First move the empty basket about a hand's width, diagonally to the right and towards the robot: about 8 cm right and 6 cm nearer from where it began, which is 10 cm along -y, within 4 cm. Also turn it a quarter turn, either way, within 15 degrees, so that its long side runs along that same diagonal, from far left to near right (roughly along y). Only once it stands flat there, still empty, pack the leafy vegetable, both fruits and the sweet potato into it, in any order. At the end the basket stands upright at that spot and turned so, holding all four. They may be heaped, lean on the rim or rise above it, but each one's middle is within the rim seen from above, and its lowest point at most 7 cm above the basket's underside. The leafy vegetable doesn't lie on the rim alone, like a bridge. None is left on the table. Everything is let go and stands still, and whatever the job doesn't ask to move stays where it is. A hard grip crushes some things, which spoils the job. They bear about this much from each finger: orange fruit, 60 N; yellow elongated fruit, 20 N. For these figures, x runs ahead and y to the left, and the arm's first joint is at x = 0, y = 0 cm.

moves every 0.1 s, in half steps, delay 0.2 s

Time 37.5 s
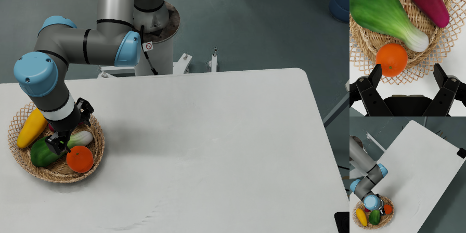C562 R433697344500600500451500413087

R526460634
R522464623
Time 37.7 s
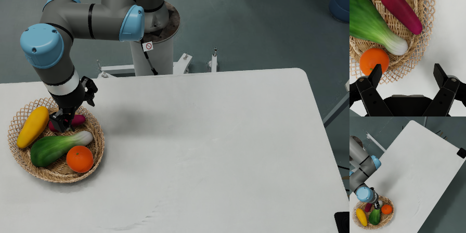C562 R436692357500600500451500413087

R516476587
R509482560
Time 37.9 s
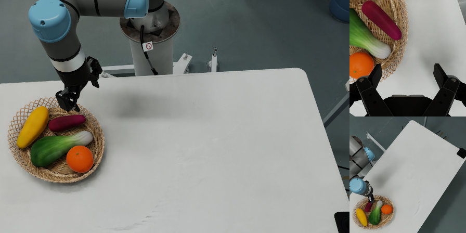C562 R438689369500600500451500413087

R505492525
R502494510
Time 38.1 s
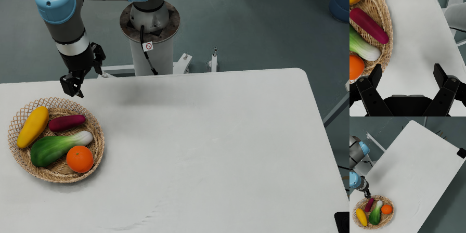C562 R439688374500600500451500413087

hold
hold
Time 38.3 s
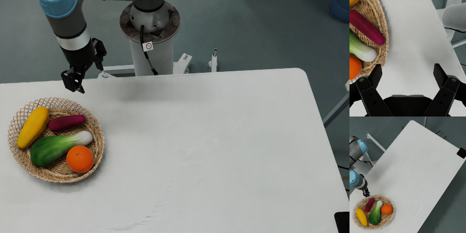C562 R439687376500600500451500413087

hold
hold
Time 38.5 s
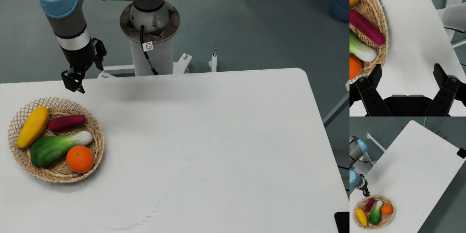C562 R439687376500600500451500413087

hold
hold
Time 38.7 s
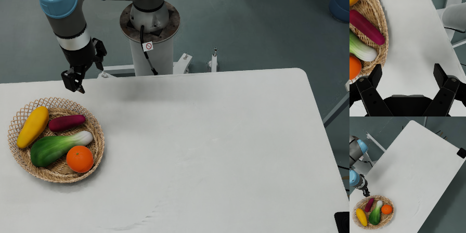C562 R439687376500600500451500413087

hold
hold
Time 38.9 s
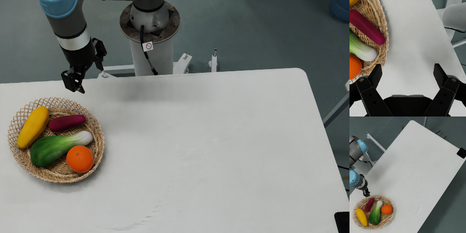C562 R439687376500600500451500413087

hold
hold
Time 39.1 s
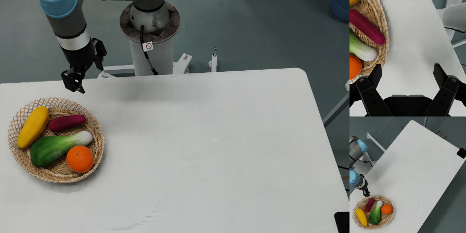C562 R439687376500600500451500413087

hold
hold
